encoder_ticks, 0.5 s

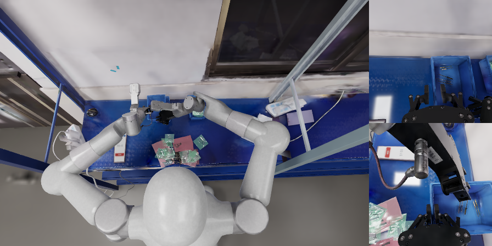R joints 93 22 -105 -79 66 20 35, 470 110 127, 5 71 -70, 99 3 10, 8. L joints -72 52 73 -111 -129 24 67, 523 169 153, 65 -9 -76, 2 -99 14, 24. Camera 37 -11 1163, 36 -1 -93, -3 -100 0
3107,2303,850,1149,2796,2278,2450,8,1231,2640,2879,788,576,2318,2808,24

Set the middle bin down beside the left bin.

3107,2303,850,1149,2796,2278,2449,0,1248,2615,2895,823,612,2305,2785,22
